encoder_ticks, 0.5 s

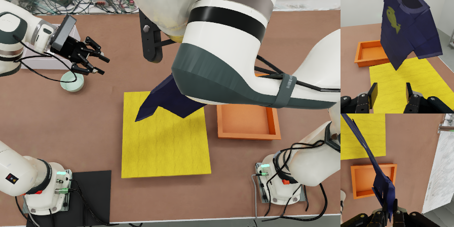R joints 41 5 43 -63 -36 55 -24, 230 -110 633, 41 -30 -86, 91 7 41, 12. L joints -36 -26 16 -141 -56 109 108, 326 201 405, -25 -82 -52, -96 29 0, 50. Camera -159 -10 1099, 39 -2 -92, -4 -100 1
2512,2108,2537,1328,1640,2678,1780,12,1643,1751,2228,439,1412,3286,3282,50

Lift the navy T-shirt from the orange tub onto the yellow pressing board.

2512,2108,2537,1328,1640,2678,1779,0,1643,1745,2228,435,1412,3286,3282,51
